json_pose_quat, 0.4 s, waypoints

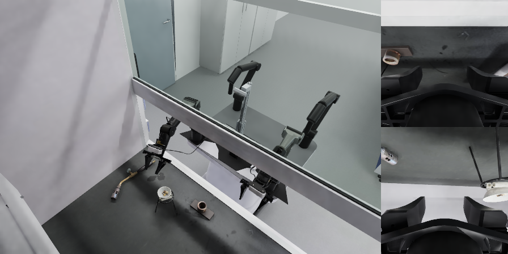R 512 -154 177, 79 26 -56, -29 96 2, 60. L 307 312 153, 58 2 -81, -4 100 0, 83. Camera 889 480 1155, -53 -50 -69, -69 73 0
{"right": {"position": [0.512, -0.154, 0.177], "rotation": [0.465, -0.125, 0.873, 0.080], "gripper": 0.060}, "left": {"position": [0.307, 0.312, 0.153], "rotation": [0.307, -0.020, 0.952, 0.007], "gripper": 0.083}}

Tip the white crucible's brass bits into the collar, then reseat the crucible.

{"right": {"position": [0.520, -0.033, 0.228], "rotation": [0.642, -0.171, 0.733, 0.142], "gripper": 0.085}}
